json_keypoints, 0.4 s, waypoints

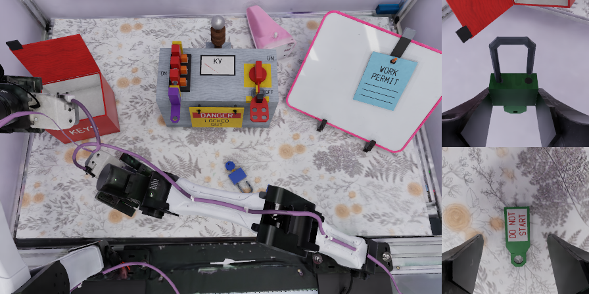R 188 254 60, 31 57 -76, 88 -48 0, 71. L 314 425 332, 55 14 -83, -84 8 -54, 42. Camera 22 27 893, 31 -1 -95, -3 -100 0
{"right": {"points": [151.2, 186.1, 151.5, 147.9, 276.1, 60.0, 227.9, 232.4, 59.6]}, "left": {"points": [248.0, 407.8, 431.0, 287.8, 427.4, 315.3, 339.3, 422.3, 348.6]}}

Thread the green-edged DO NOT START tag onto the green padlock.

{"right": {"points": [158.2, 192.5, 121.3, 153.4, 281.8, 29.0, 234.8, 239.8, 29.7]}, "left": {"points": [248.2, 407.7, 430.8, 292.7, 426.8, 318.2, 334.8, 422.5, 345.4]}}
